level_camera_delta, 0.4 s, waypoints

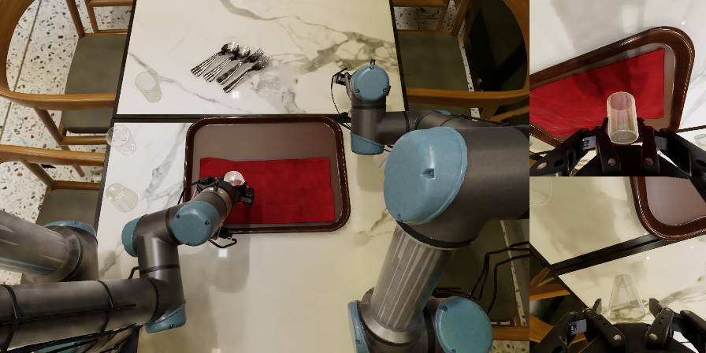R 276 917 622, 17 82 55, -96 1 29, 88. L -80 909 318, 15 82 55, -96 -3 29, 54. Camera 978, 0 94 35, 100 0 0

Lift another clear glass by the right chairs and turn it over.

R500489502500500500437 L500488500500500500533
